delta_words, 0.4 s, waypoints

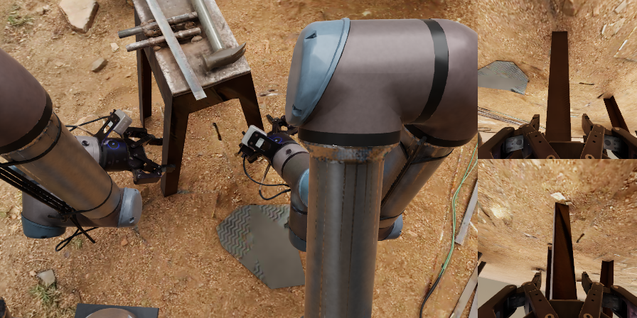R 30 781 431, -36 55 75, -84 16 -52, 69. L -188 766 350, 74 61 27, -37 4 93, 72. Camera 529, -2 92 40, 100 2 0

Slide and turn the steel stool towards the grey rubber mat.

R left 4 away 4 tipaway 2 cw 8 tipleft 1 close 6 L right 12 down 3 away 5 close 4
